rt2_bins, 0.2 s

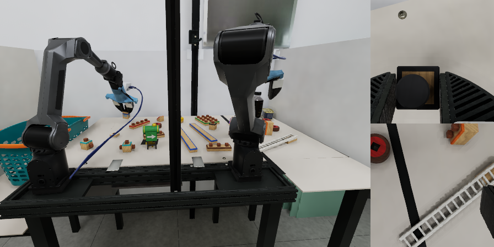R 172 -384 199, 49 -28 -82, -23 -95 19, 96. L 521 190 79, 61 -2 -79, -21 -97 -13, 30. Camera -494 -54 318, 95 -8 -31, -9 -100 0

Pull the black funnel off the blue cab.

0 128 128 128 128 128 128 0 118 121 133 131 121 114 255
